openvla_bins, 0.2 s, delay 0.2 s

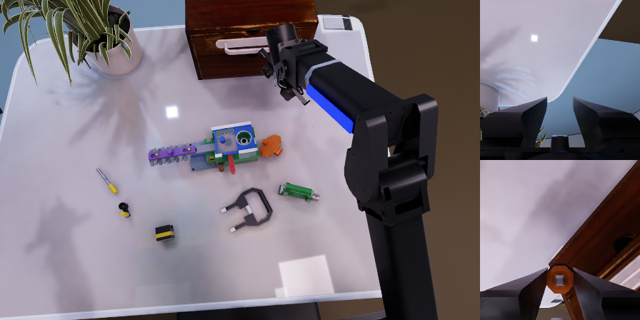R 111 -218 709, 6 -23 97, -66 -74 -14, 30. L -609 -87 598, -33 -16 93, -91 32 -27, 36. Camera 759, -2 -30 -95

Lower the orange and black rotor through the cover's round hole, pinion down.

105 158 115 85 99 160 50 128 128 128 128 128 128 103
